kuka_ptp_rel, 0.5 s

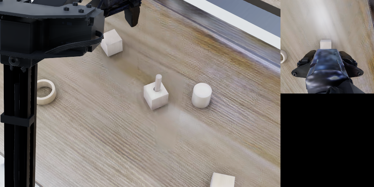R joints 26 34 -15 1 71 -40, 380 182 69, 2 2 -100, 91 -42 1, 50. Camera -4 -152 584, 47 34 -81, 59 -81 0

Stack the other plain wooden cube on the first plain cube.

PTP_REL {A1 0.50, A2 2.23, A3 -0.17, A4 0.04, A5 -2.14, A6 0.45}
GRIP(51.2)
